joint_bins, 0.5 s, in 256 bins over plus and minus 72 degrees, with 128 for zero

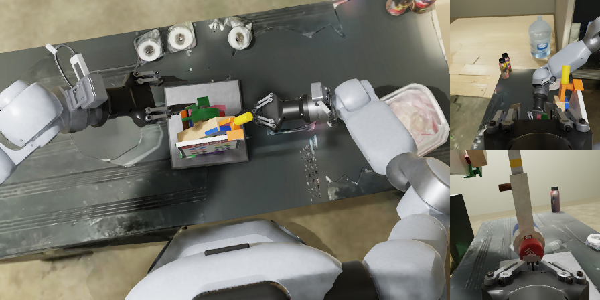R joints -37 61 -22 41 37 31 -70, 412 -70 125, 10 96 -26, 98 -14 -11, 0. L joints -33 -23 77 -117 -63 17 30, 396 21 481, 12 -80 -59, -99 -12 -4, 42. Camera 118 1 1500, 16 -3 -99, -18 -98 0

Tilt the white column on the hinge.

128 128 128 128 128 128 128 0 138 127 133 141 135 107 131 119
